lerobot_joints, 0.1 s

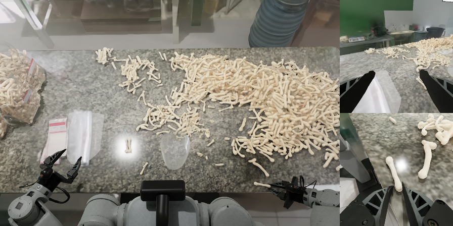R joints -162 -33 141 -77 35 -27 80, 150 -490 15, 34 61 -71, 87 -49 0, 21. L joints 128 -76 -163 -123 -29 28 -77, 257 399 226, 88 -39 -26, -41 -91 -3, 82. Camera -23 -37 1195, 44 2 -90, 0 -100 -2
{"right_j1.pos": -161.9, "right_j2.pos": -33.1, "right_j3.pos": 141.2, "right_j4.pos": -76.8, "right_j5.pos": 34.5, "right_j6.pos": -27.3, "right_j7.pos": 79.7, "right_grip.pos": 26, "left_j1.pos": 128.3, "left_j2.pos": -76.4, "left_j3.pos": -162.7, "left_j4.pos": -123.1, "left_j5.pos": -28.8, "left_j6.pos": 27.9, "left_j7.pos": -76.6, "left_grip.pos": 100}

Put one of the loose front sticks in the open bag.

{"right_j1.pos": -161.5, "right_j2.pos": -32.8, "right_j3.pos": 140.5, "right_j4.pos": -76.4, "right_j5.pos": 34.4, "right_j6.pos": -27.6, "right_j7.pos": 79.2, "right_grip.pos": 25, "left_j1.pos": 128.3, "left_j2.pos": -76.4, "left_j3.pos": -162.7, "left_j4.pos": -123.1, "left_j5.pos": -28.8, "left_j6.pos": 27.9, "left_j7.pos": -76.6, "left_grip.pos": 100}
